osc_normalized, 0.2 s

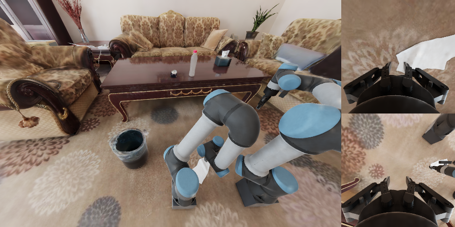R 460 -360 472, 0 -1 -100, -58 82 -1, 51. L 255 -8 36, 1 1 -100, -56 83 1, 39. Camera -164 346 972, 74 -3 -68, -3 -100 1

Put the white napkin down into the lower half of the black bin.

[0.000, 0.000, 0.000, 0.000, 0.000, 0.000, -0.20, 0.004, 0.001, -0.001, 0.000, 0.000, 0.000, 0.08]
